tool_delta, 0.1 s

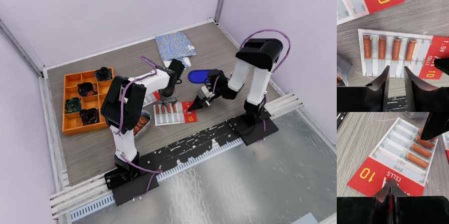R 105 852 522, -84 27 -46, -53 -25 81, 0. L -1 809 531, -4 94 33, 97 -4 23, 22. Camera 873, 0 86 51, 100 0 0

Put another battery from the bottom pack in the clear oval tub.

R479479495501493511500 L509532507494499510499
